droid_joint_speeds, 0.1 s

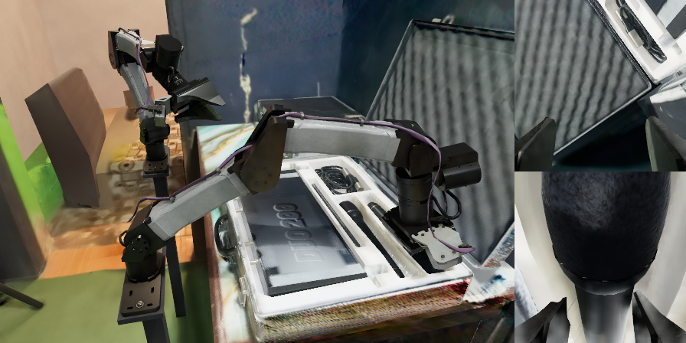R joints -12 146 140 -68 -1 77, 545 -350 61, 27 -3 -96, -96 -2 -27, 39. L joints -64 52 46 -25 -11 100, 196 25 244, 54 -68 -50, -7 55 -83, 58. Camera 123 -841 529, 18 86 -47, 98 -20 0

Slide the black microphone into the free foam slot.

[-0.04, -0.72, -0.38, -0.19, -0.05, -0.03, 0.45, 0.00, 0.00, 0.00, 0.00, 0.00, 0.00, 0.34]
